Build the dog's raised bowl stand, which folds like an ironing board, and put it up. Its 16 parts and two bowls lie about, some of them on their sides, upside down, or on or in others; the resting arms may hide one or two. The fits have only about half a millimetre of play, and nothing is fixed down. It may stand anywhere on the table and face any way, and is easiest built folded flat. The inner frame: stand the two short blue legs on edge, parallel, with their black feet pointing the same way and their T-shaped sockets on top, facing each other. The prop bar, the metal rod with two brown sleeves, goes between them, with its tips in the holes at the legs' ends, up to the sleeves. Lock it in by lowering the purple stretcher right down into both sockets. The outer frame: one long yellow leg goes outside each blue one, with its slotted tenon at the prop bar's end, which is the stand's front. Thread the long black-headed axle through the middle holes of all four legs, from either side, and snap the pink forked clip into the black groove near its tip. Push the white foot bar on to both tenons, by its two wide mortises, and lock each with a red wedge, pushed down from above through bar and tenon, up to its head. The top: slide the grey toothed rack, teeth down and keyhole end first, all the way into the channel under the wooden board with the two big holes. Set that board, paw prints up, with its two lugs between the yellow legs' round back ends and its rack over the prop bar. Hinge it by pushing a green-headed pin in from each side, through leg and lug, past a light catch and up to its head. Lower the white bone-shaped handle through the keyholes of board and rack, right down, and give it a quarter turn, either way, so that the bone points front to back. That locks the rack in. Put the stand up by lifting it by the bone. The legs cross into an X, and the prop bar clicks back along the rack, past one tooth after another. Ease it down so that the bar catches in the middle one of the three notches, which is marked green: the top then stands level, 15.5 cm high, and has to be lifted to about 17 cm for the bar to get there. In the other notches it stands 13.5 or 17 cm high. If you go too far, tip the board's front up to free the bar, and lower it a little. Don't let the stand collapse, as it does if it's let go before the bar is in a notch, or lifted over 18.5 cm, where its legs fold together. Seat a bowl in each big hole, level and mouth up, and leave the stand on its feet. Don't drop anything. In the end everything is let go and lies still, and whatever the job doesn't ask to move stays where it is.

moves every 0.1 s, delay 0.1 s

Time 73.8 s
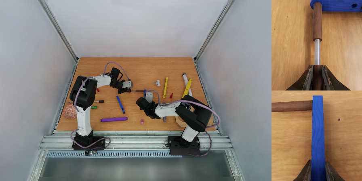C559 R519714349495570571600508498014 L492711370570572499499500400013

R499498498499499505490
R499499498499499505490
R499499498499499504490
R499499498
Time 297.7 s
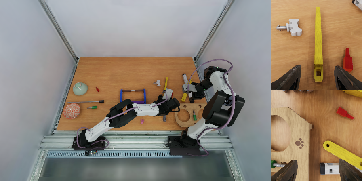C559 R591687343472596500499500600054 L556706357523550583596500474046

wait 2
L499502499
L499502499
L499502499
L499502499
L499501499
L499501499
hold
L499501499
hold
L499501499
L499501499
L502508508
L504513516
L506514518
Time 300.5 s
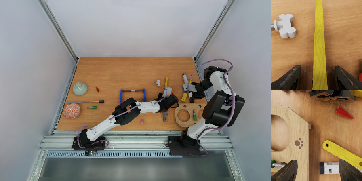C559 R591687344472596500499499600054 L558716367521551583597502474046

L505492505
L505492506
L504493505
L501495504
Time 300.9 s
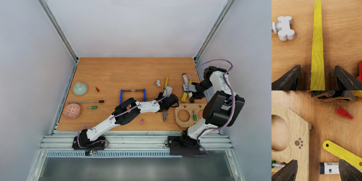C559 R591687344472596500499499600054 L560714368522551583597501474046

L500498502
hold
hold
hold
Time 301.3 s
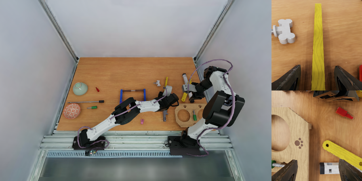C559 R591687344472596500499499600054 L559714369522551583597501474046

L501499499500500500460
L501499499500500500460
L501499499500500500470
L500500499500500500487
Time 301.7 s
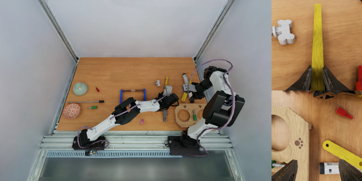C559 R591687344472596500499499600054 L560714369522550583597500474013

L500500499500500500487
L500500499500500500487
L500489499
L499478499
L488469495500503500490
L477462491500506500490
L475460490500507499490
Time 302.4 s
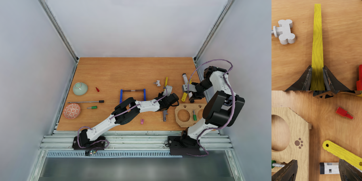C559 R591687344472596500499499600054 L557713367522552582596503473014

L471459491501510497490
L471460493503513494490
L464465490503516494490
L464462490503517493490
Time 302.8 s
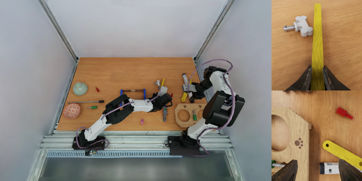C559 R591687344472596500499499600054 L544710363527557578592507462014

L469458490504518491490
L471456489505519490490
L470459488505520490490
L469463486505521491490
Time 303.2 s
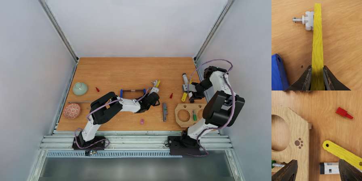C559 R591687344472596500499499600054 L531706359540557572586505449014

L468465485505521492490
L482469489505516492490
L482469488505517492490
L480471486505518492490
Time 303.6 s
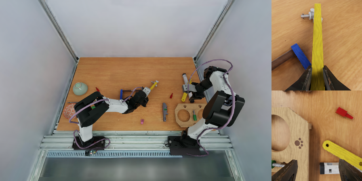C559 R591687344472596500499499600054 L521702356549557566579503438014

L467475481503520494490
L476475486504515494490
L479473485505516493490
L479476480504519494490
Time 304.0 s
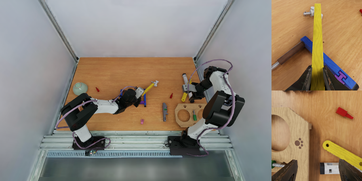C559 R591687344472596500499499600054 L510698354559555559570501428014

L468482474503521495490
L475483481503516496490
L477485477503517496490
L477491470502520497490
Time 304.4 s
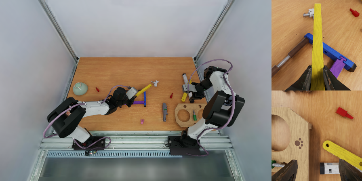C559 R591687344472596500499499600054 L502694351566553552562501421014

L467497462500522499490
L473496471500517498490
L478495467501519498490
L479500461500521498490
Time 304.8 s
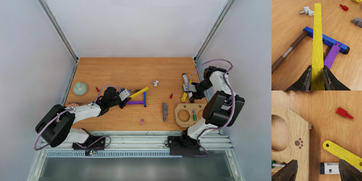C559 R591687344472596500499499600054 L492692346573552544551501414014

L470505454499523499490
L477504462499519499490
L480504458499520498490
L480507454498522498490
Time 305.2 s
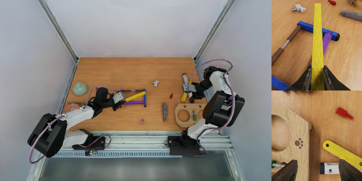C559 R591687344472596500499499600054 L484691339579552534538503407014

L472510448497523498490
L480507456498519498490
L483510452497521497490
L482515449496522497490
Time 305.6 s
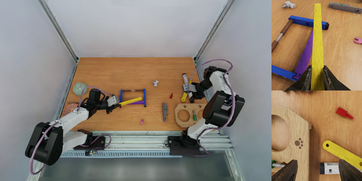C559 R591687344472596500499499600054 L476692332581553525527504404014

L475518446495523497490
L482513453496519496490
L489519454495519494490
L493520459496517493490
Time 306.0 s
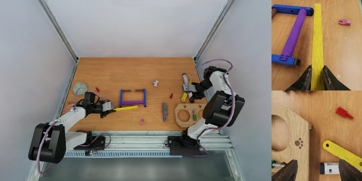C559 R591687344472596500499499600054 L467698323582556511511503401014

L491523464496515492490
L495515469497511492490
L501512474499508492490
L505509478499505491490
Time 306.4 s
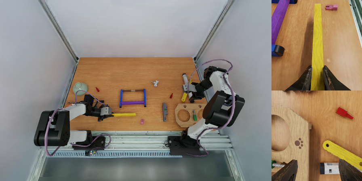C559 R591687344472596500499499600054 L463706318582557502501502400014

L506511481497503491490
L505510484497502491490
L506506488498501491490
L506503489498500491490
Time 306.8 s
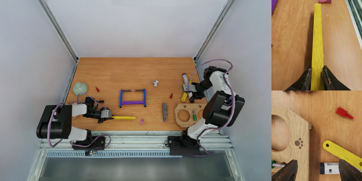C559 R591687344472596500499499600054 L463711316582557499498501400014

L506504489498500492490
L505505488497500493490
L504507487496500495490
L503507487496500496490
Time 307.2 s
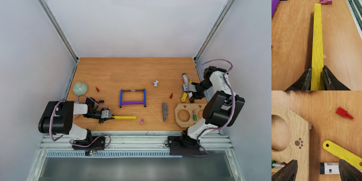C559 R591687344472596500499499600054 L464712316585553500498503400014

L502505486496499497490
L501504485496499498490
L501504485495499498490
L501503486495499499490
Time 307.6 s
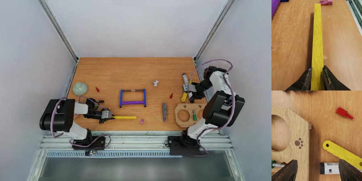C559 R591687344472596500499499600054 L464713317586551500498504400014

L500503486494499499490
L500503487494500499490
L500502489495500499490
L500502491495500500490
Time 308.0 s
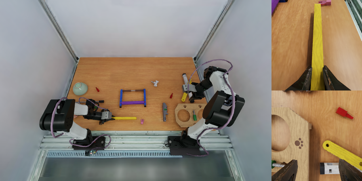C559 R591687344472596500499499600054 L465713315586551500499503400014

L500501492496500500490
L500501493496500500490
L500501493496500500490
L500501494497500500490
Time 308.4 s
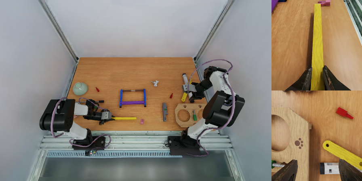C559 R591687344472596500499499600054 L465713314586550500499502400014

L500501496
L500501497
L500501498
L500501498499500501533
L500501498499500501533
